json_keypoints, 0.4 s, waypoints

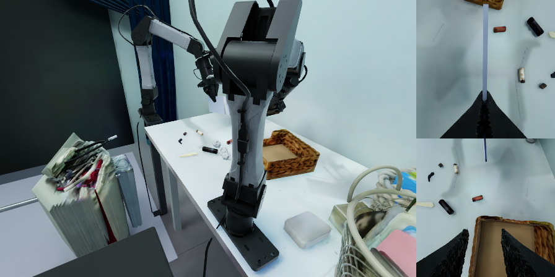R 235 -159 166, 7 63 -77, 99 -12 -1, 45. L 248 137 133, 4 -54 -84, -100 -8 0, 4. Camera -223 -653 437, 42 77 -48, 88 -48 0
{"right": {"points": [226.9, -234.5, 258.2, 202.7, -154.8, 165.9, 267.1, -162.6, 165.2]}, "left": {"points": [243.3, 201.0, 233.6, 236.3, 135.6, 132.6, 260.0, 137.5, 132.5]}}

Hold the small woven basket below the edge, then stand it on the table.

{"right": {"points": [198.7, -264.5, 246.6, 171.0, -211.4, 137.2, 238.1, -224.6, 135.2]}, "left": {"points": [223.3, 226.7, 232.4, 216.3, 179.4, 121.9, 236.5, 181.3, 121.7]}}
